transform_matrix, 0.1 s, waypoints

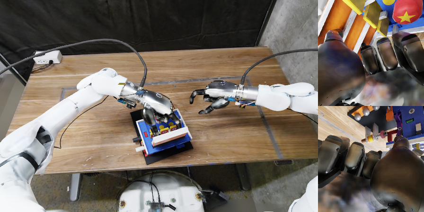R 466 -159 194, -15 62 -77, -80 -53 -27, 42, tips -21 -140 240, -20 -191 241, 3 -143 142, 23 -147 143, 40 -148 124. L 344 -24 223, -63 -16 -76, 25 -97 0, 46, tips -47 140 234, -48 197 234, -19 151 138, 1 153 133, 18 163 120. Camera 34 36 875, 55 -5 -83, -10 -100 0
right matrix: 0.579 -0.801 -0.151 0.466 -0.577 -0.533 0.619 -0.159 -0.577 -0.271 -0.771 0.194; gripper: 0.042; thumb: -0.021 -0.140 0.240; index: -0.020 -0.191 0.241; middle: 0.003 -0.143 0.142; ring: 0.023 -0.147 0.143; little: 0.040 -0.148 0.124
left matrix: 0.737 0.252 -0.627 0.344 0.192 -0.968 -0.164 -0.024 -0.648 0.000 -0.761 0.223; gripper: 0.046; thumb: -0.047 0.140 0.234; index: -0.048 0.197 0.234; middle: -0.019 0.151 0.138; ring: 0.001 0.153 0.133; little: 0.018 0.163 0.120

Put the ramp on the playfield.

right matrix: 0.579 -0.800 -0.157 0.466 -0.573 -0.536 0.620 -0.160 -0.580 -0.269 -0.769 0.194; gripper: 0.044; index: -0.019 -0.191 0.241
left matrix: 0.869 0.252 -0.426 0.329 0.228 -0.968 -0.108 -0.027 -0.440 -0.004 -0.898 0.219; gripper: 0.000; thumb: -0.047 0.139 0.234
